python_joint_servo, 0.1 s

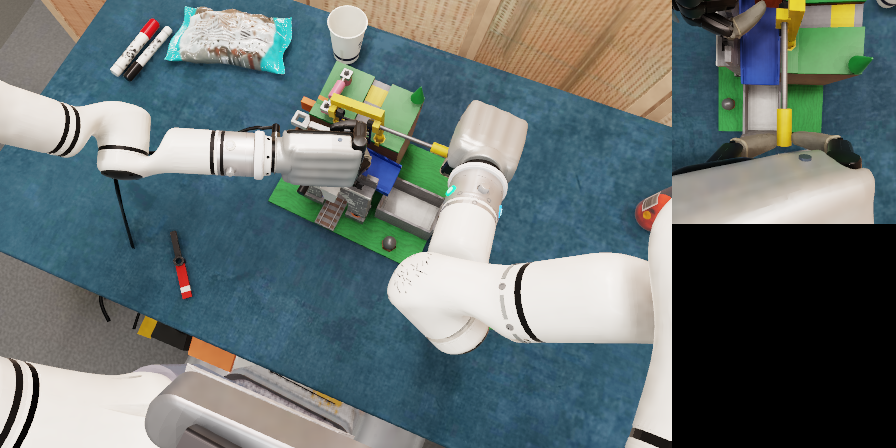R joints 88 -82 8 -108 13 85 -34, 454 -87 200, 8 28 -96, 100 -3 7, 13, tips -4 78 123, -2 116 129, -9 86 77, -27 86 72, -46 90 69. L joints -53 -84 -8 -77 117 52 63, 438 61 169, 84 -6 -53, -5 -100 3, 10, tips -2 79 132, 0 114 138, 10 86 85, 28 87 81, 46 93 78. Camera 132 -46 767, 28 11 -95, 39 -92 0
right.servo_j([1.533, -1.429, 0.132, -1.887, 0.234, 1.477, -0.587])
right.gripper.move(0.013)
right.move_thumb(-0.004, 0.078, 0.123)
right.move_index(-0.002, 0.116, 0.129)
right.move_middle(-0.009, 0.086, 0.077)
right.move_ring(-0.027, 0.086, 0.072)
right.move_little(-0.046, 0.090, 0.069)
left.servo_j([-0.919, -1.470, -0.143, -1.336, 2.048, 0.901, 1.101])
left.gripper.move(0.010)
left.move_thumb(-0.002, 0.079, 0.132)
left.move_index(0.000, 0.114, 0.138)
left.move_middle(0.010, 0.086, 0.085)
left.move_ring(0.028, 0.087, 0.081)
left.move_little(0.046, 0.093, 0.078)

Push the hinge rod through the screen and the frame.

right.servo_j([1.544, -1.426, 0.138, -1.874, 0.247, 1.453, -0.600])
right.gripper.move(0.000)
left.gripper.move(0.000)
left.move_thumb(-0.002, 0.078, 0.132)
